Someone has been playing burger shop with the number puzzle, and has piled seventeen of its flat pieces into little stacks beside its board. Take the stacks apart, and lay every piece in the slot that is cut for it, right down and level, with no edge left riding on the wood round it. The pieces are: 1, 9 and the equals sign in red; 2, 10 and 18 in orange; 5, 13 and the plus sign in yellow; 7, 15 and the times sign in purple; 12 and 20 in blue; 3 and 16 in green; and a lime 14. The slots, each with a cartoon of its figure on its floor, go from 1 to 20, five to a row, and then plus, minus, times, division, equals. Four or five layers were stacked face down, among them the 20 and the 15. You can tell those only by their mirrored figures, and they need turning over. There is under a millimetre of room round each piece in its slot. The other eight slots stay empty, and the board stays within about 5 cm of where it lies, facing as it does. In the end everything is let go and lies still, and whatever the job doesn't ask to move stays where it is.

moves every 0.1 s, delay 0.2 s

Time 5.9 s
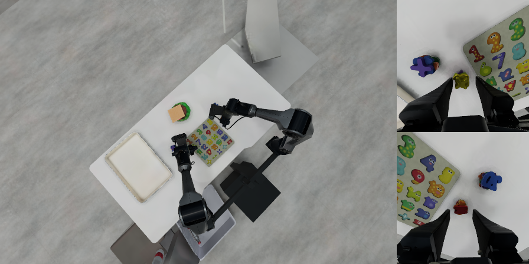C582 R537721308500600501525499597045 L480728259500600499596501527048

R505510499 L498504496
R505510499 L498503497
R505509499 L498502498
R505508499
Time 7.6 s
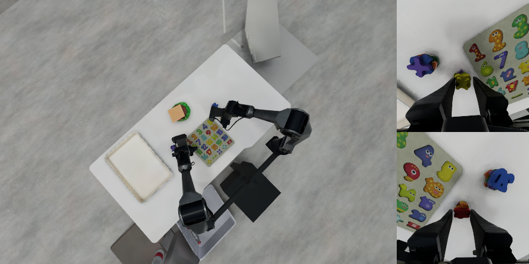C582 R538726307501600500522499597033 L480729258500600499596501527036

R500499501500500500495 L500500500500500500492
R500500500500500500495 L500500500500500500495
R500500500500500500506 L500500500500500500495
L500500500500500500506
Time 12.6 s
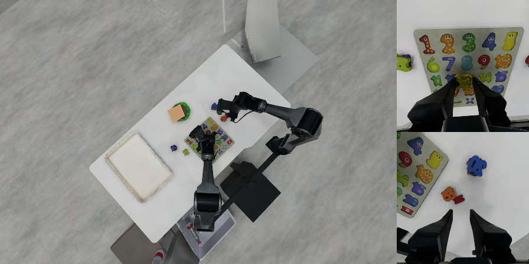C582 R546717315499600502521498598039 L510725272501600501571499570034

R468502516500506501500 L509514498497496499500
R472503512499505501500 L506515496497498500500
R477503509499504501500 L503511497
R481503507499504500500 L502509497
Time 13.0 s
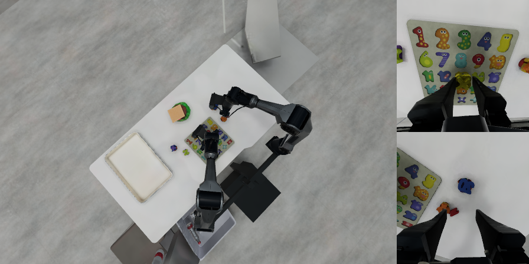C582 R536716322497600503527497596059 L514726273501600500565499576034

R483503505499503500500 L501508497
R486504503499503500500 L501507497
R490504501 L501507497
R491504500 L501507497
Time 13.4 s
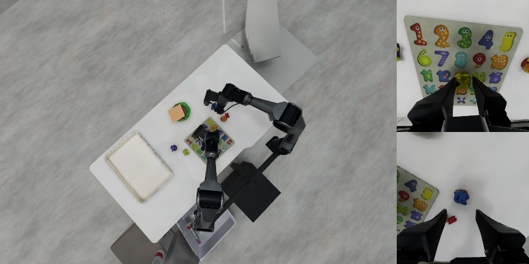C582 R530716326496600504530497595059 L514727273501600499564500577034

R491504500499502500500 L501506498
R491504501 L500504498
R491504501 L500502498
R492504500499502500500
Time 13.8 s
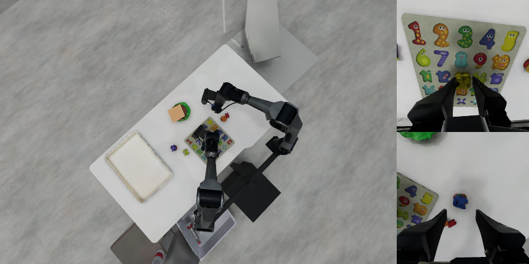C582 R527717327496600504531497595059 L514728273501600498564501577034

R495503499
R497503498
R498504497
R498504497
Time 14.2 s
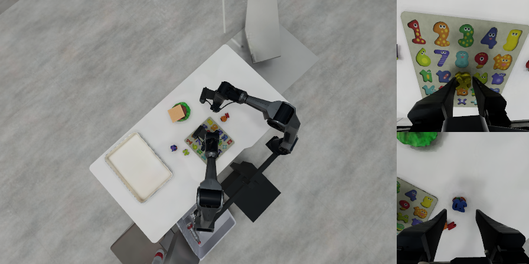C582 R525717328496600504533497595059 L514729272501600498564501577034

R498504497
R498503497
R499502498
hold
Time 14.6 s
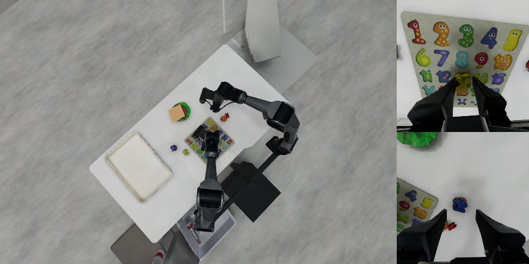C582 R525717328496600504533497594059 L514729272501600498564501577034

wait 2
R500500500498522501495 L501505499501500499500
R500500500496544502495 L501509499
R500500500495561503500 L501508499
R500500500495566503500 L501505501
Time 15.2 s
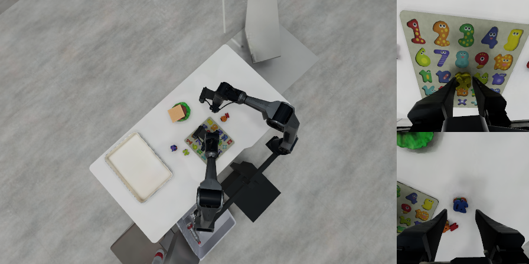C582 R524718328496600504544498590056 L515730272501600498564501577034

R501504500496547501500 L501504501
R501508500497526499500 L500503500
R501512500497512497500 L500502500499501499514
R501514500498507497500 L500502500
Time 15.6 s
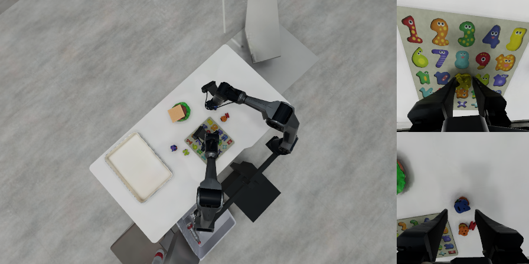C582 R525718328496600502589502546055 L515731272502600499564500577034

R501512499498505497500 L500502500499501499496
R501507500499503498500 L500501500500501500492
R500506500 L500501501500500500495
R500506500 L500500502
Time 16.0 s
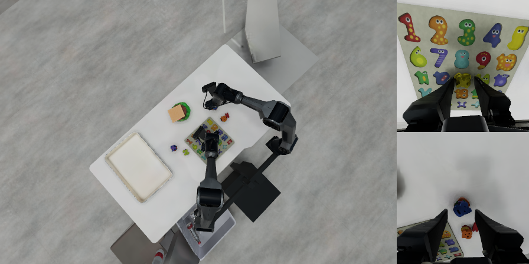C582 R525723327500600500592500539055 L515732272502600498564500577040

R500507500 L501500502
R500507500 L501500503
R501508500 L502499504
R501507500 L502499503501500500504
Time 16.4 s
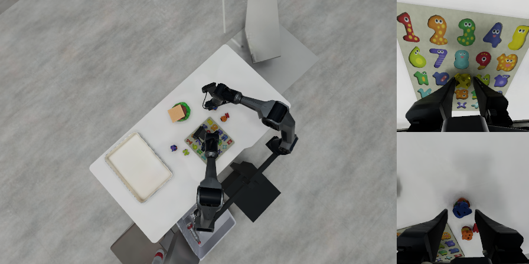C582 R525724327501600499593500538055 L515732272502600498564500577037

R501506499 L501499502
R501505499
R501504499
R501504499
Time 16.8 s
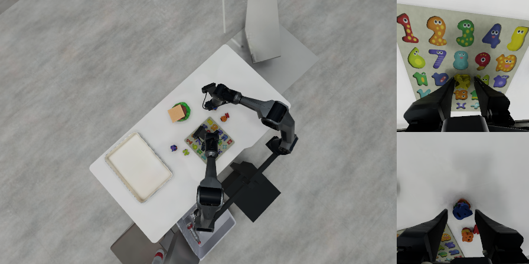C582 R525725327501600499593500538055 L515732272502600498564500577040

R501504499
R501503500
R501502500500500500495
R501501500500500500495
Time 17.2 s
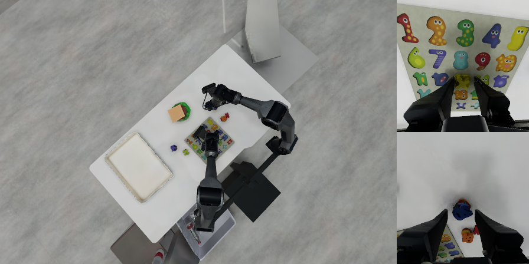C582 R525726327501600499593500538054 L515732272502600498564500577040

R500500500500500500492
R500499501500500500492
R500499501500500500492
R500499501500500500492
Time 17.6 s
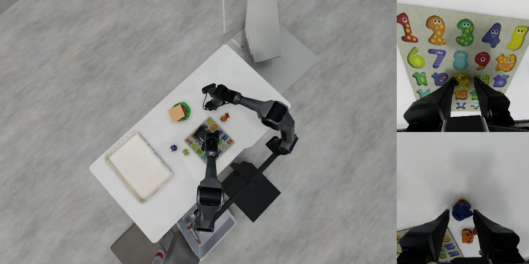C582 R525726327501600499593500538046 L515732272502600498564500577040

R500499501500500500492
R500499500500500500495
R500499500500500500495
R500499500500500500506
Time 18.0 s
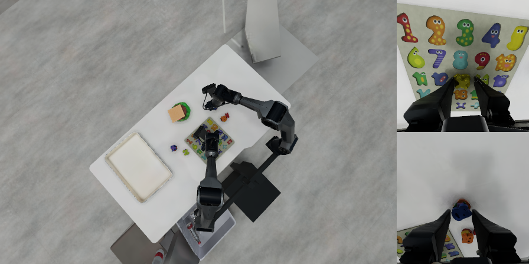C582 R525726327501600499593500538042 L515732272502600498564500577040

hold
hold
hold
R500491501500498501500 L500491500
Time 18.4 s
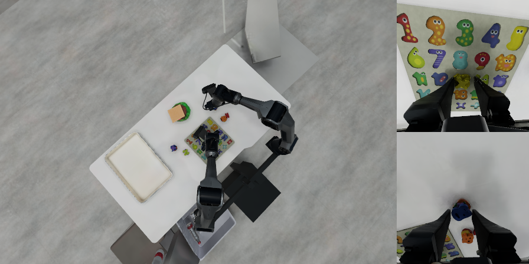C582 R525726327501600499593500538042 L515732272502600498564500577040

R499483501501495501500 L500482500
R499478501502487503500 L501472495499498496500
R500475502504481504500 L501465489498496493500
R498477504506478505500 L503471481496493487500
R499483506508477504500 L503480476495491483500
